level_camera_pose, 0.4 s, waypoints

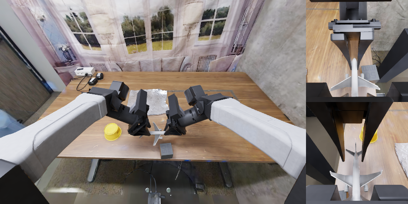R 54 465 259, -81 58 -1, 0 2 100, 13. L -27 437 254, 82 58 -2, -1 -2 -100, 35. Camera 572, -1 72 69, 100 1 0
R513616315419558499500502600013 L493609313582558498499498400035

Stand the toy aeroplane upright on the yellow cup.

R513616315419558499500502600000 L494615315581559500501498400036
